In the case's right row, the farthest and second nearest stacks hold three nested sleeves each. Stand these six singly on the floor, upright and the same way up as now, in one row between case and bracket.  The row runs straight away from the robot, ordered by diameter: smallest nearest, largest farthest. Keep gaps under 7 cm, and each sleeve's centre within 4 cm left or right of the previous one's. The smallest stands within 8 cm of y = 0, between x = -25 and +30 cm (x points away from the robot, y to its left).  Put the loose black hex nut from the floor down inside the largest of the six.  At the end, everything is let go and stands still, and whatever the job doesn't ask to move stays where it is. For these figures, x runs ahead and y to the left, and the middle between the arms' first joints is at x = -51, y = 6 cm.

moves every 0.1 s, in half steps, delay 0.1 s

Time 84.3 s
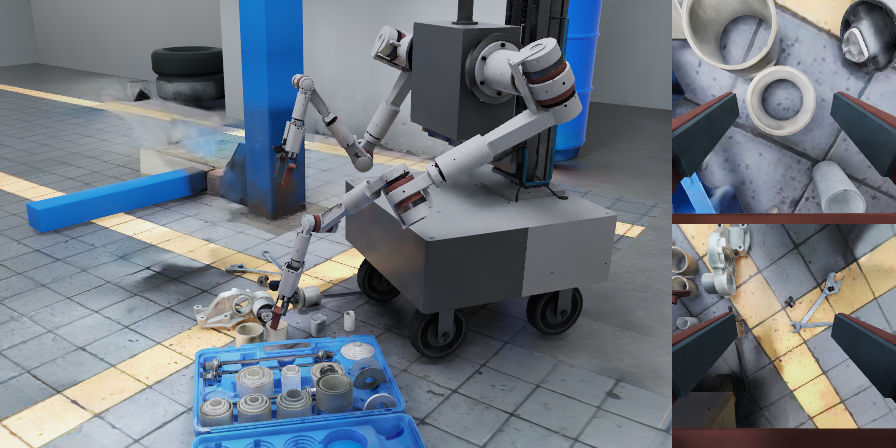C520 R456655771473596490468501595078e523644811 L458729680471596505520501598077e536607624

L499478497500500500485
L500476500500500500485
L498486499500500500489
L498496499
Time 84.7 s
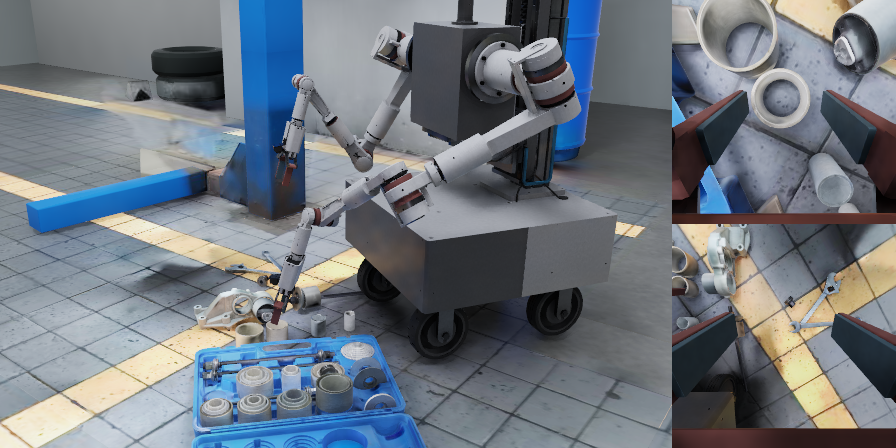C520 R456655771473596490468501595078e523644811 L459725680471596505520501598063e534605620

hold
hold
L497498473500498500500e493488478
L494492398499492497500e475452427
L503486299497480490500e463404372
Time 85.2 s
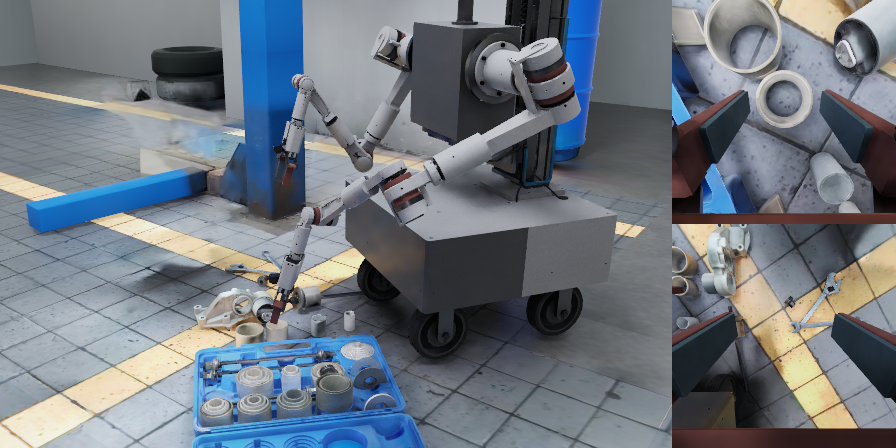C520 R456655771473596490468501595078e523644811 L459724673473596506518499598062e532598611

L525474220497466486500e469366340
L555460196495456483500e489352336
L573454235497454484500e508366365
L556462333500466489500e514412416
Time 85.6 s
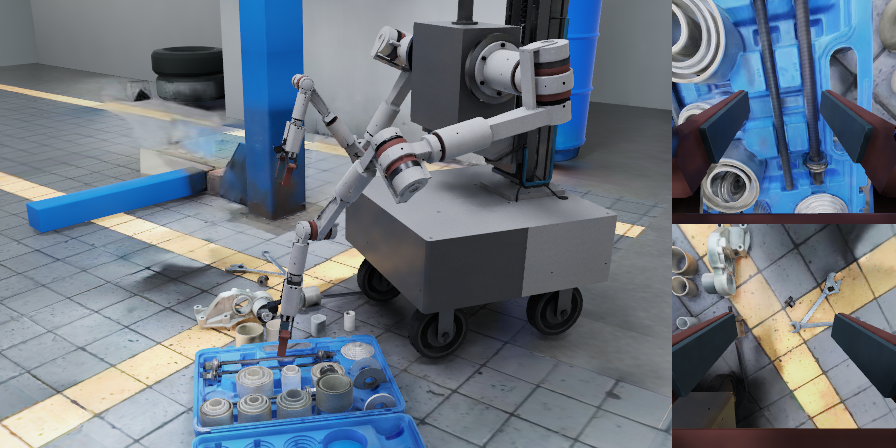C520 R456655771473596490468501595078e523644811 L467719622482598498492500600062e529578587

L525482430499486496500e508462465
L504496489
hold
hold
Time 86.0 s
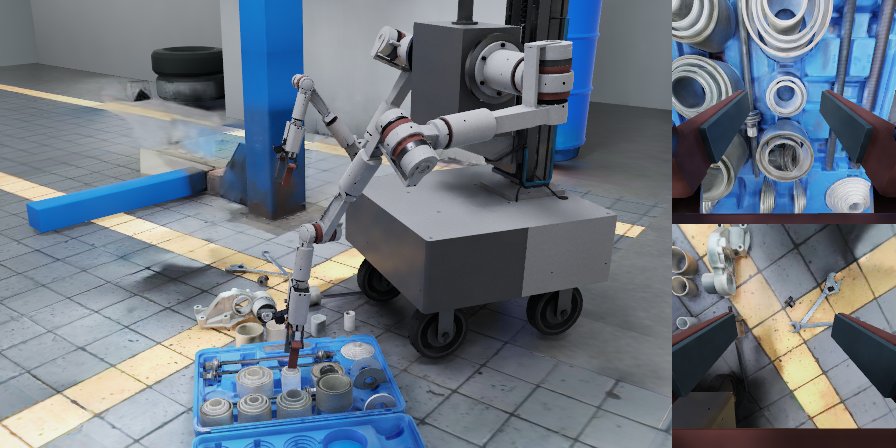C520 R456655771473596490468501595078e523644811 L473715607486599496482501598062e530568578

hold
L500512500
L501524503
L503522503
L501522503
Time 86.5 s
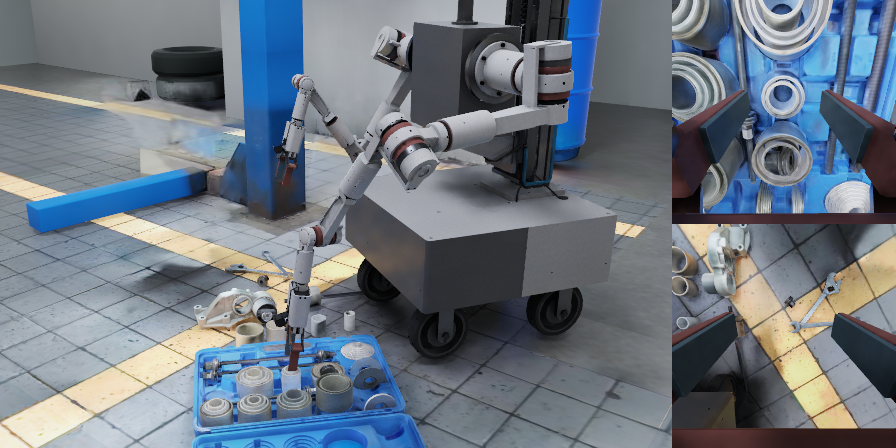C520 R456655771473596490468501595078e523644811 L473718608486599497481501598062e530571579

L502528501
L502530501
L502530501
L502530501
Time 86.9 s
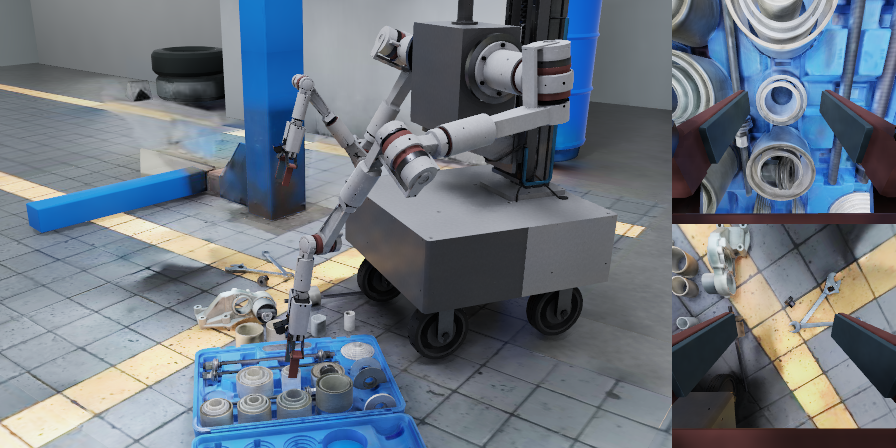C520 R456655771473596490468501595078e523644811 L472724608486599497481501598062e530575581

L502520501
L502506501500500500474
L500500500500500500474
L500500500500500500482
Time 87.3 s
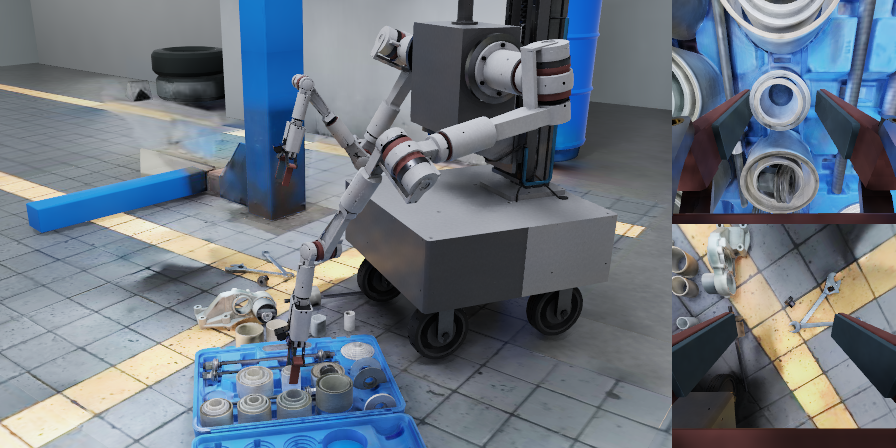C520 R456655771473596490468501595078e523644811 L473727608486599497482501598046e531578582

L500500500500500500491
L500500500500500500491
L500500500500500500491
L498490499
L499480497
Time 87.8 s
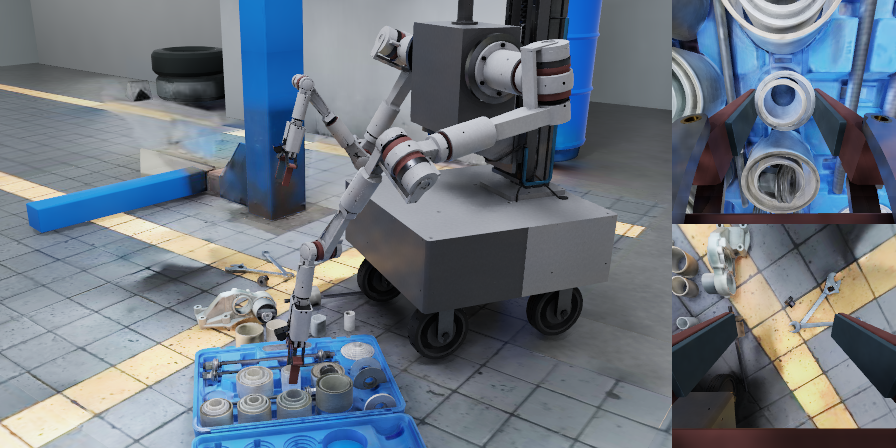C520 R456655771473596490468501595078e523644811 L473727608486599496482501598046e530577582

L498474499
L498472499
L498470499
L498470499
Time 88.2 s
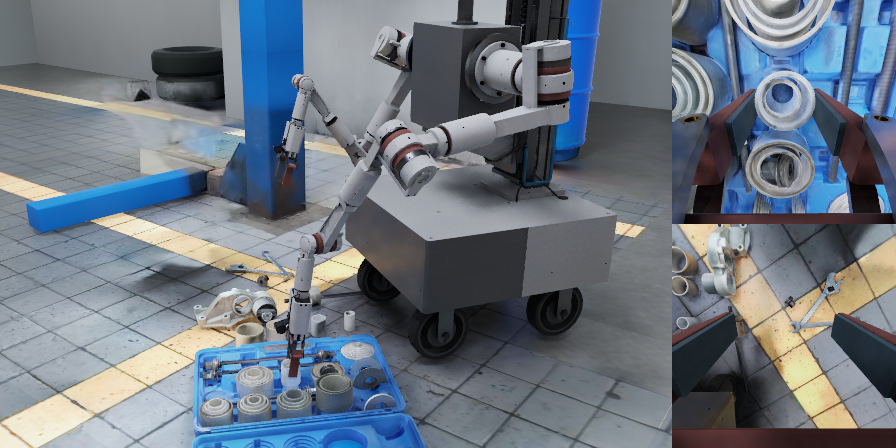C520 R456655771473596490468501595078e523644811 L473721609486599497482501598046e530573580

L498474499
L498474499
L498472499
L498470499
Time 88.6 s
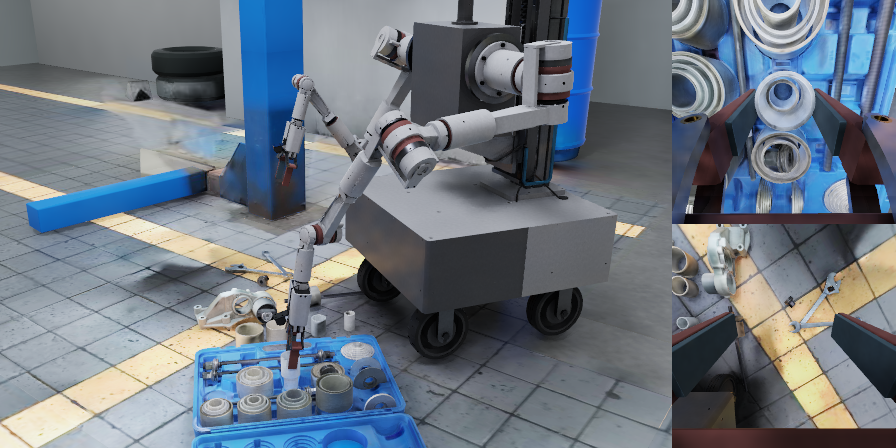C520 R456655771473596490468501595078e523644811 L473715609486599497482501598046e530568578

L500470500
L498476499
L498478506
L500476513
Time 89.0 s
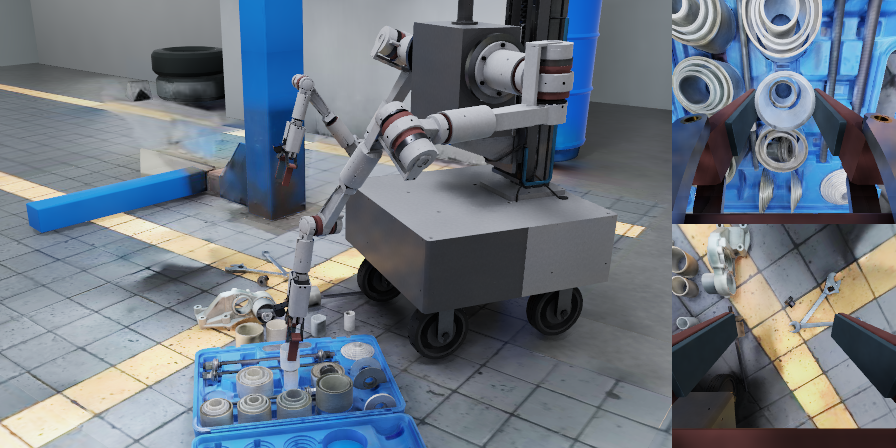C520 R456655771473596490468501595078e523644811 L473710609486599497482501598046e530563577

L501474515
L500478511
L498490506
hold
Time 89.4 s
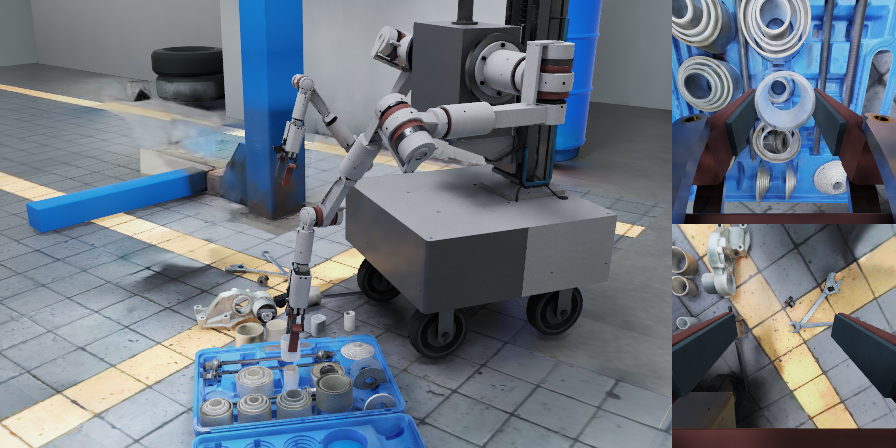C520 R456655771473596490468501595078e523644811 L473706611486599497482501598046e529561577

hold
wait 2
L496510528500506500490e496518511
L490532605498518499490e486562550
L492552697497528501490e482614596
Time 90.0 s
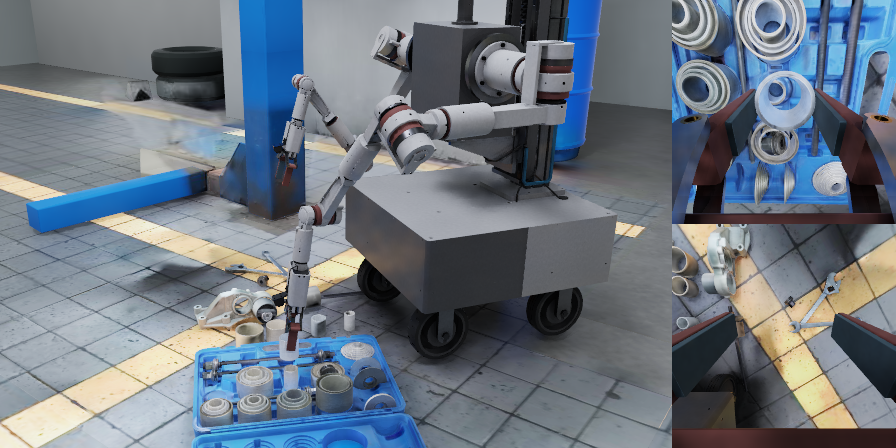C520 R456655771473596490468501595078e523644811 L472707615486599496485502599046e529565580

L507558764500530500490e493646631
L528548776504524499490e510648644
L541530738507514498490e524622628
L537514652505506498490e523576585
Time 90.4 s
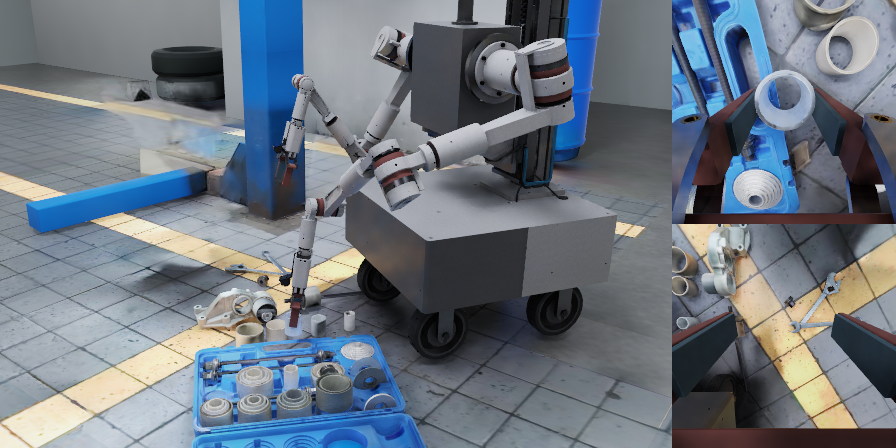C520 R456655771473596490468501595078e523644811 L473717665485599498504502600046e528589603

L519506564e512532536
L504502512
hold
hold
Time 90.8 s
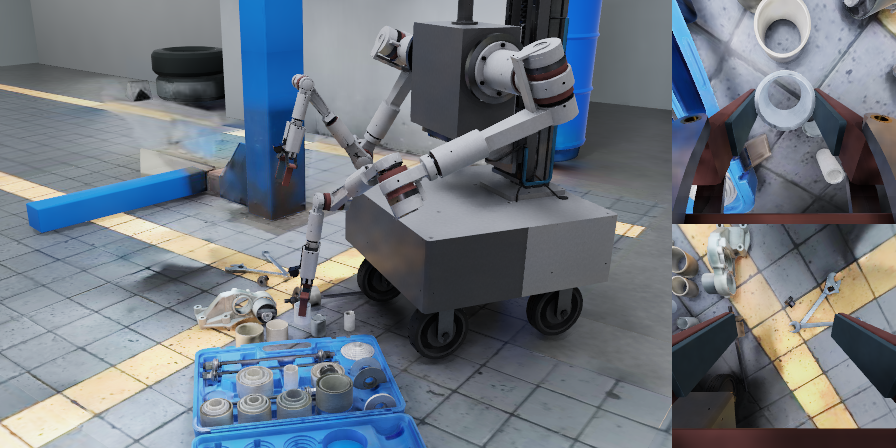C520 R456655771473596490468501595078e523644811 L477718679486599501505500600046e531598613

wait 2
L504512499
L507522498
L507522498
L502522505
L495522513
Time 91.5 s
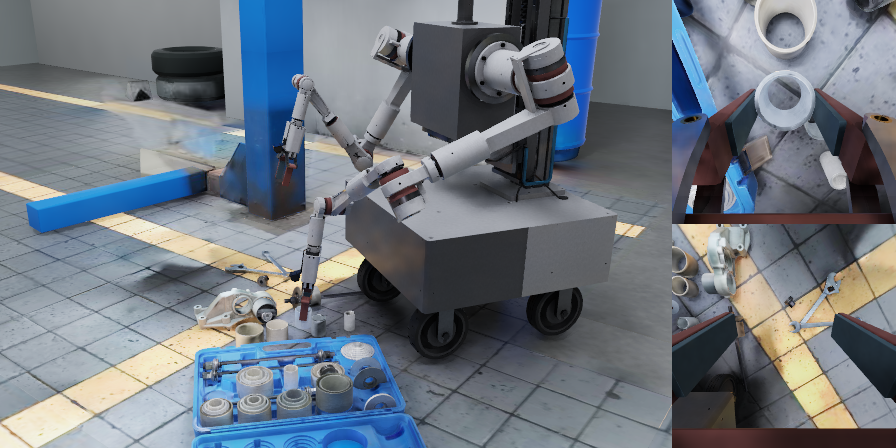C520 R456655771473596490468501595078e523644811 L478722677486599500505501600046e532600614

L496522518
L496522518
L496524518
L495524519
